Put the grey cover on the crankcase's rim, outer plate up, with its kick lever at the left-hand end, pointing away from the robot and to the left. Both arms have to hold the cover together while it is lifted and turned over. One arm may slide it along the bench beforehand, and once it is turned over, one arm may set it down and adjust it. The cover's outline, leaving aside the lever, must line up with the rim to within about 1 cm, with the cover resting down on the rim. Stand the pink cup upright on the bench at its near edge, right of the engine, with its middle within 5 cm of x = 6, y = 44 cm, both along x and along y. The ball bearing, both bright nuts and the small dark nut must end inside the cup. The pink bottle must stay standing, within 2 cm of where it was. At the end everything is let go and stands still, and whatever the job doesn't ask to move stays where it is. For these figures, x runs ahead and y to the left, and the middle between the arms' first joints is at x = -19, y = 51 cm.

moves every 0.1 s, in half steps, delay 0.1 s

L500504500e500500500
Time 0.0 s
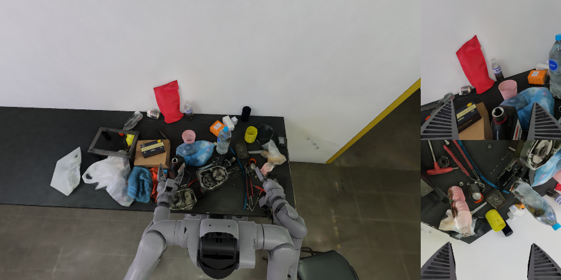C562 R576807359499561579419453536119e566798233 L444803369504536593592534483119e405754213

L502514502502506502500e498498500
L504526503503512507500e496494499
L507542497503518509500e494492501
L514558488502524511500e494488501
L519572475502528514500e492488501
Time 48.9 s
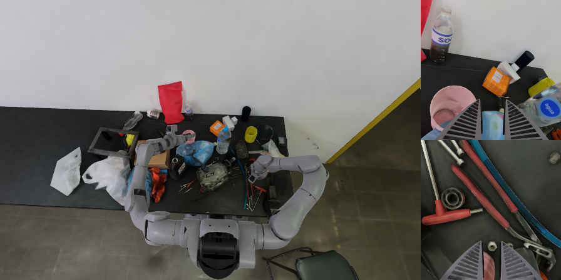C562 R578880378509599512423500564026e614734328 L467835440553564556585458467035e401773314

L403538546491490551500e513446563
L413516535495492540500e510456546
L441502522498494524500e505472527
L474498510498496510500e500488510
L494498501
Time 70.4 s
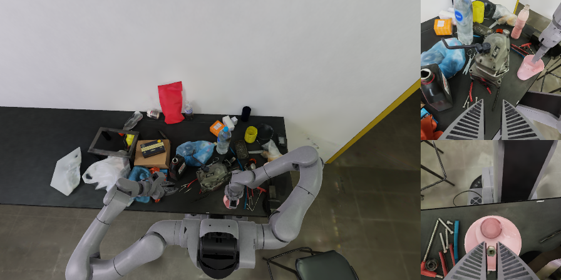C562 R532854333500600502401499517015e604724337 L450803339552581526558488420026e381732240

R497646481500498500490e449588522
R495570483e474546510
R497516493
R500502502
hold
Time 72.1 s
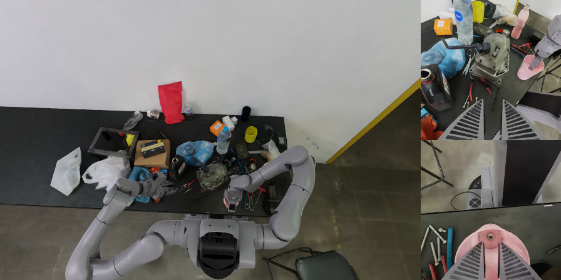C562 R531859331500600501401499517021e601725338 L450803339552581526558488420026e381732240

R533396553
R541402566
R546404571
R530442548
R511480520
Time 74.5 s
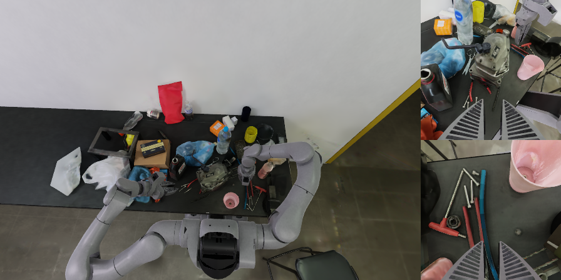C562 R556861366505600495401506516021e602718338 L450803339552581526558488420026e381732240

R548564549497494493500e459542525
R545556546497492495500e459544523
R539548543497492495500e460542519
R534540538497492495500e463540516
R525532533499492496500e467536513
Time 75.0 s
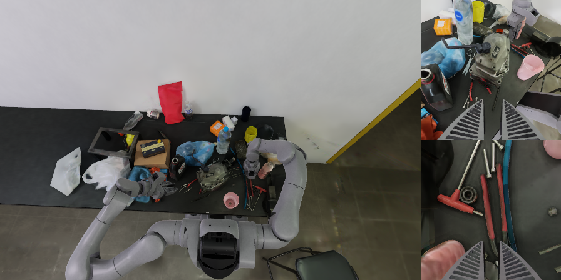C562 R569874379510599493401511511021e593727343 L450803339552581526558488420026e381732240

R518524527498492498500e472530509
R510518522498494498500e477526506
R507514516e483520505
R503510507500496500500e489512502
R498506502e496506501
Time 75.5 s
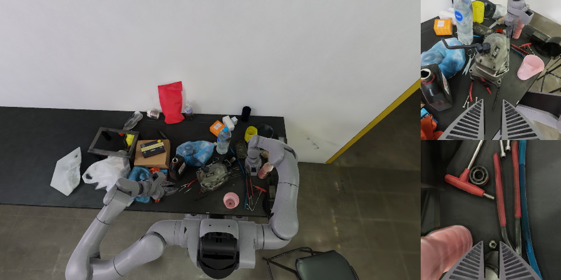C562 R574878385513599493401514507021e587733345 L450803339552581526558488420026e381732240

R496504499
R496504499
R496504499
R496502499
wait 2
R498502500
R498504498
R498506500
R500506500
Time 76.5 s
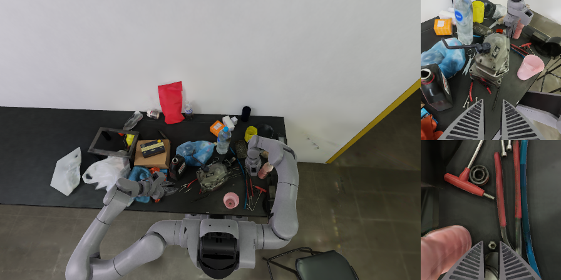C562 R574879385513599493401514506021e587734345 L450803339552581526558488420026e381732240

R500506500e509514495
R500506502e509516494
R505506497
R503504496
R500504500
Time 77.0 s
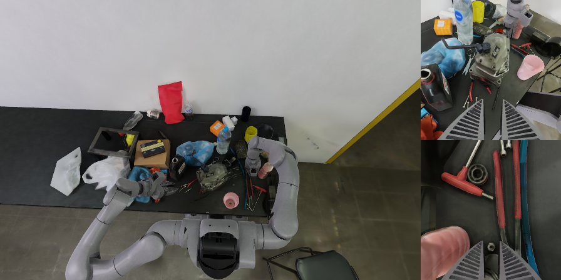C562 R573881385513599493401513506021e587736345 L450803339552581526558488420026e381732240

R500504500
R502504502
R502504502
R500504502
R499506504
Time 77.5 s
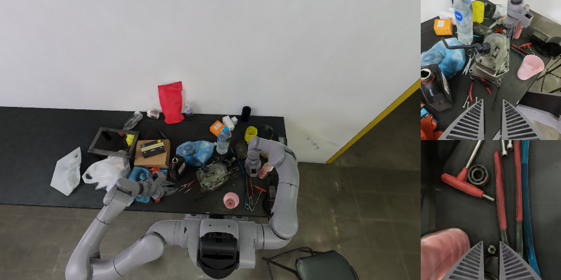C562 R574882384513599492401514506021e587737345 L450803339552581526558488420026e381732240

R499506504
R498504502
R497504504
R497506504
R498506502
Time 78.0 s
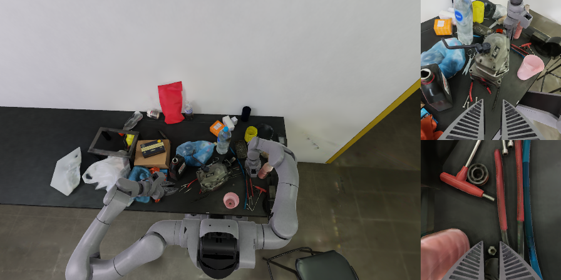C562 R574883384513599493401514506021e587738344 L450803339552581526558488420026e381732240

R500500500
hold
R500498500
R500496500
hold
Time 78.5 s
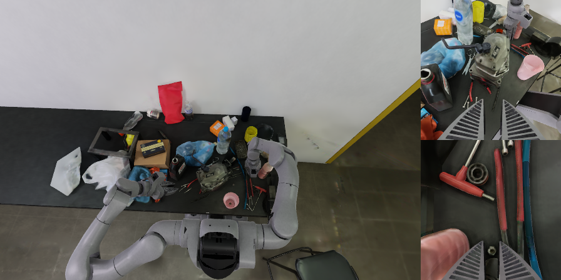C562 R574883384513599493401514505021e587738344 L450803339552581526558488420026e381732240

R499498504500500500479
R501498504500500500479
R500500502500500500489
R498500500500500500489
R500500500500500500489
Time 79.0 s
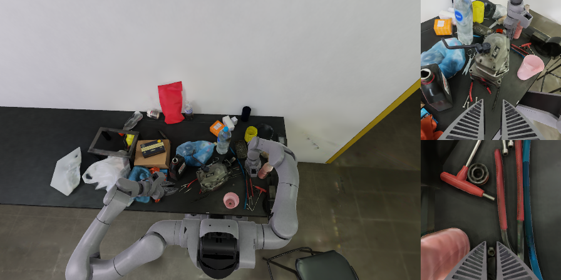C562 R574883384513599493401514505012e588736344 L450803339552581526558488420026e381732240

R494460501
R486420502
R479402492
R472406477
R467410466
R468412464
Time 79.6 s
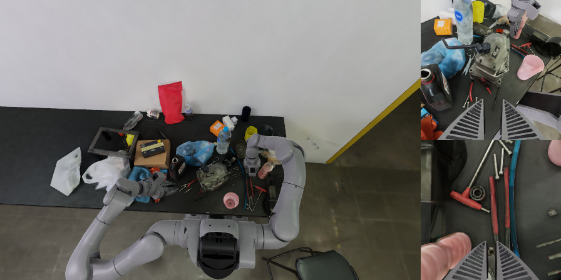C562 R568865378513599492401514505012e591720344 L450803339552581526558488420026e381732240

R468412462
R468412462
R466414462
R466414462
R481446480
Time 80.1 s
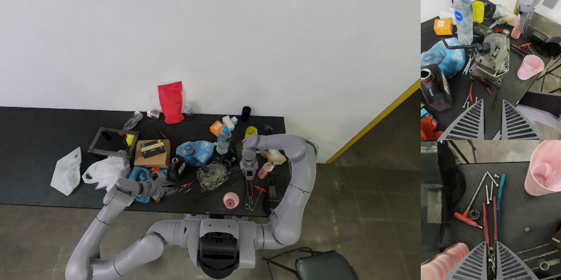C562 R560844366513599492401514505012e594702339 L450803339552581526558488420026e381732240

R496480501
R501496504
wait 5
R493502495500496500490e496500501
R476514477502486500490e487498506
R455526454504472503490e476494508
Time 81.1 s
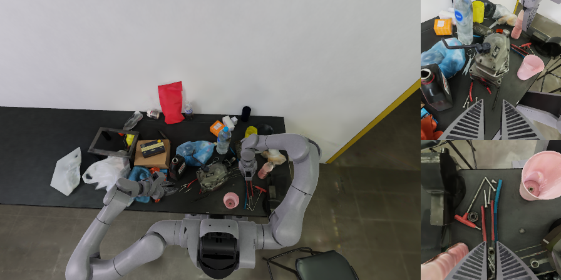C562 R557840364513599493401514503012e593697338 L450803339552581526558488420026e381732240

R434534427505460507490e470492511
R421532407505452509490e463492512
R414526391503452515490e461492511
R418520388501456516490e466494510
R433510399497464516490e470496509
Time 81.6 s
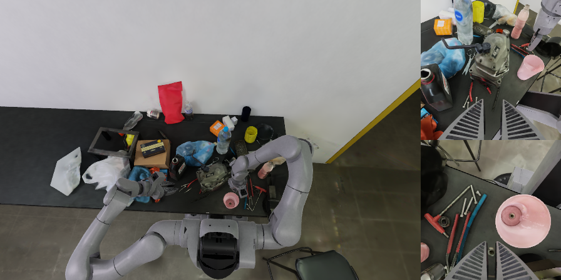C562 R539847344506600502406506468012e586695340 L450803339552581526558488420026e381732240

R458504430496476510490e481498505
R483502469499490504490e491500503
R495502491
hold
hold
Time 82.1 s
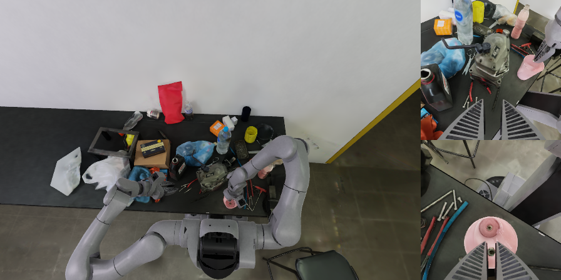C562 R532848333499600501411500455012e582696342 L450803339552581526558488420026e381732240

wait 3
R502536502e487526514
R505614507498502500490e461584538
R504672501e441632548
R498648486500498500490e445620533
R493572483e471562513
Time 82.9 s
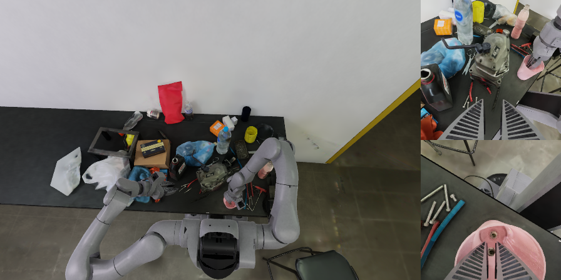C562 R533871335500600502410500455012e576709347 L450803339552581526558488420026e381732240

R495518491
hold
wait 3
R500500502500500500514
R500500502500500500507
R500500502500500500505
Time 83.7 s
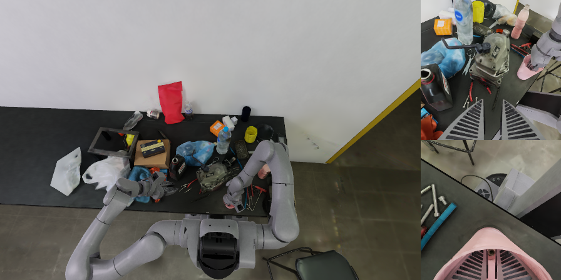C562 R532876333499600501411500455016e572716349 L450803339552581526558488420026e381732240

hold
hold
hold
R500452500
R500404500
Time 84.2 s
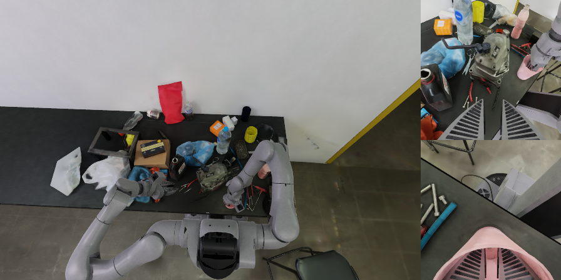C562 R532876333499600501411500455019e572716349 L450803339552581526558488420026e381732240

R497380508
R500378512
R508388538
R513398563
R510404579502500500505
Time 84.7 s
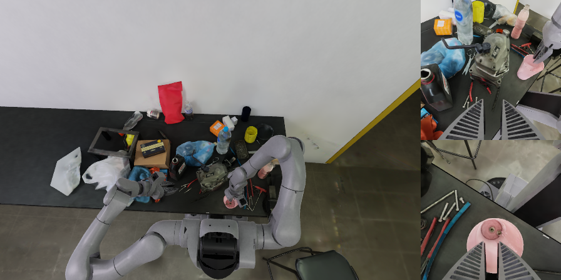C562 R534848336500600500411500454019e579692341 L450803339552581526558488420026e381732240

R511406585502500500505
R505442554
R497478520
R494496501
R494496501
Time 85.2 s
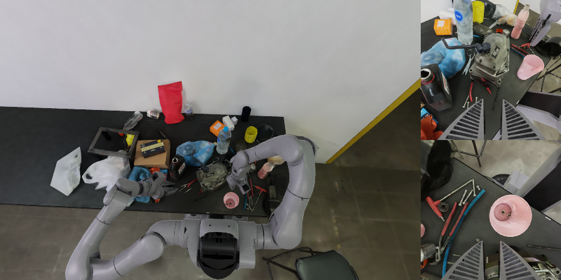C562 R536835348500600501411501454023e583681334 L450803339552581526558488420026e381732240

R494496501
R494496501
R496498501
hold
hold
hold
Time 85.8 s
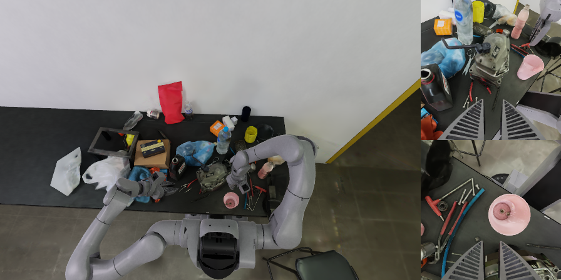C562 R536834348500600501411500454023e583683335 L450803339552581526558488420026e381732240

hold
R502520514504502503500e503512509
R510572548510502504500e499550530
R523636579513500504500e491596553
R523678577515494505500e483632562
R519688554515488507500e482646554
R509666520511486508500e483632538
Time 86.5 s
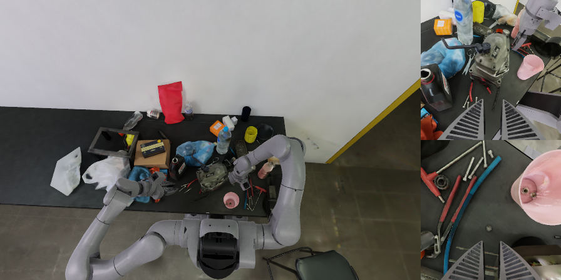C562 R539861366495599513412502452023e581699343 L450803339552581526558488420026e381732240

R501610496505488505500e488590520
R498550489500494502500e493542507
R501516494
R507506497
R507504495
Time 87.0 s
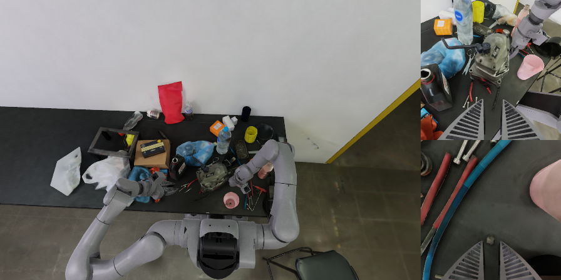C562 R539879368491598516415501447023e579715347 L450803339552581526558488420026e381732240

R507504497
R503502496
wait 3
R502502500
R502504500
R500506502
R499506504e527520495
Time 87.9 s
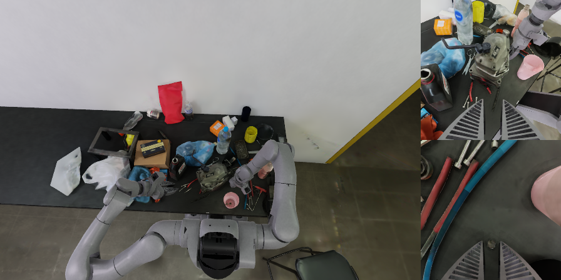C562 R540880367491598516415501447023e580716347 L450803339552581526558488420026e381732240

R499504504e534522494
R502504502
R501504504
R497504504
R497504504e523518494
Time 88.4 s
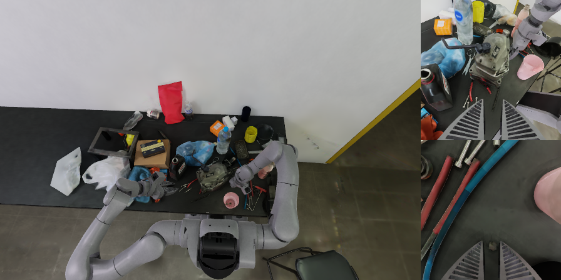C562 R540882367491598516416501447023e584719347 L450803339552581526558488420026e381732240

R497502506e528520493
R504504503
R500504502
R497504504
R497504506e515516495
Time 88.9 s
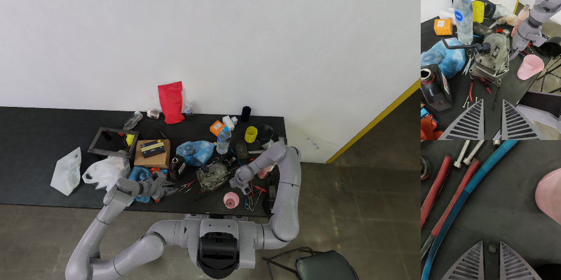C562 R540883367491598516416501447023e587722346 L450803339552581526558488420026e381732240

R497502508e517518493
R502504502
R499502504
R497502506
R497502506
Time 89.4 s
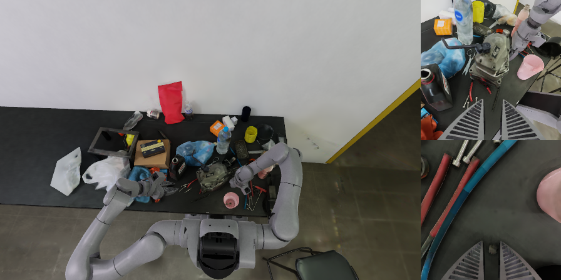C562 R540884367491598516416501446023e589725345 L450803339552581526558488420026e381732240

R500500500
hold
R500498500
hold
R502498502500500500477
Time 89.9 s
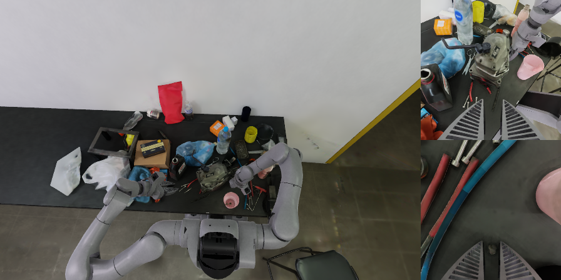C562 R540884367491598516416501446023e589725345 L450803339552581526558488420026e381732240

R501498504500500500477
R501500504500500500488
R501500504500500500488
R500500502500500500488
R503458492
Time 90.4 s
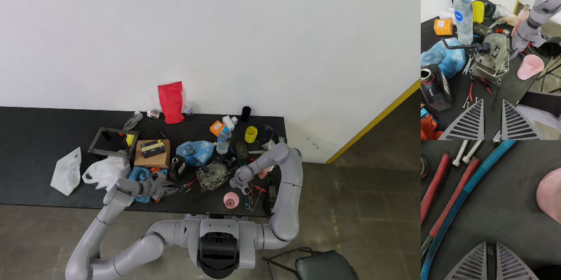C562 R540884367491598516416501446012e589723345 L450803339552581526558488420026e381732240

R506416487
R510394488
R512392490
R503402474
R493410458e530440467
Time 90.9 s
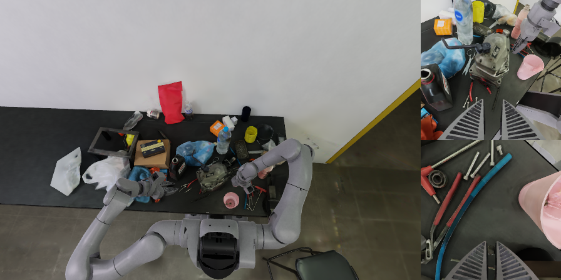C562 R541863362491598515416500446012e594708341 L450803339552581526558488420026e381732240

R480418442e528454470
R473424434
R471428432
R469428432
R480458462
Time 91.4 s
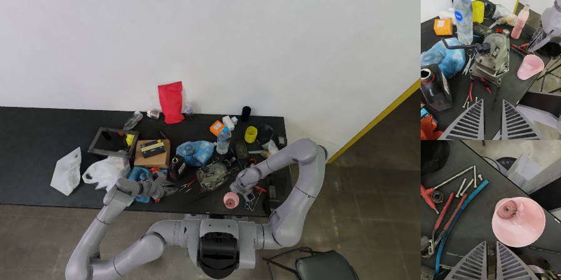C562 R537844345491599515416501446012e599696334 L450803339552581526558488420026e381732240

R493486493
R497496504
R497498504
R498498502
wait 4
R498518486491500494490e480518519
R488550451476500486490e448554552
R481560434470498485490e441568557
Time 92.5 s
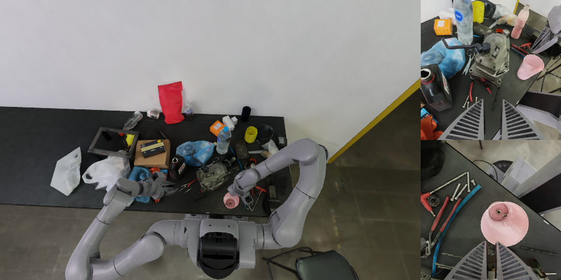C562 R534842340494599511415501447012e597695335 L450803339552581526558488420026e381732240

R490538454481498491490e468544531
R501514484494500497490
R503504496
hold
R501502496
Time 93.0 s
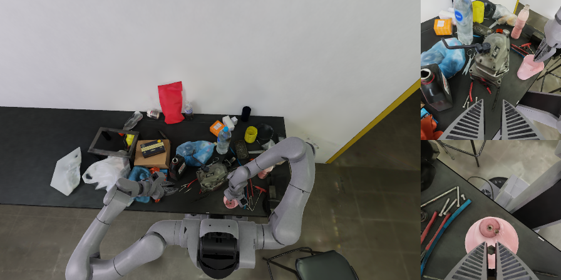C562 R532848334499600501415500447012e591703341 L450803339552581526558488420026e381732240

R501502496
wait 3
R501536504e488522512
R505614507498502500490e460574532
R502672500e440616542
R498648487500498500490e446606531
